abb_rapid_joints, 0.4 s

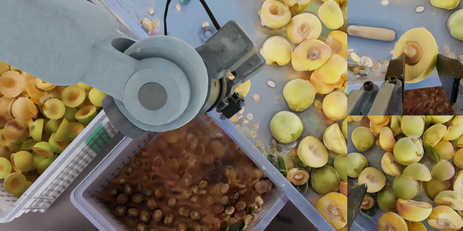R joints -57 -48 7 128 124 -18 -2, 422 -331 159, 55 15 -82, 27 -96 1, 101. L joints 139 65 -111 -114 -155 22 -67, 445 -64 113, 41 -22 -88, -47 -88 0, 31. Camera 207 -72 767, 23 11 -97, 45 -90 0
T_ROB_R: MoveAbsJ [-56.9,-47.5,7.4,127.9,123.9,-18.2,-2.3], vmax, fine, tool0;
T_ROB_R: g_MoveTo 101.4;
T_ROB_L: MoveAbsJ [139.2,64.9,-110.7,-114.0,-154.6,22.3,-67.5], vmax, fine, tool0;
T_ROB_L: g_MoveTo 30.9;

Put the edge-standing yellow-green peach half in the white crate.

T_ROB_L: MoveAbsJ [139.1,64.8,-111.0,-114.2,-154.6,22.3,-67.4], vmax, fine, tool0;
T_ROB_L: g_MoveTo 28.5;
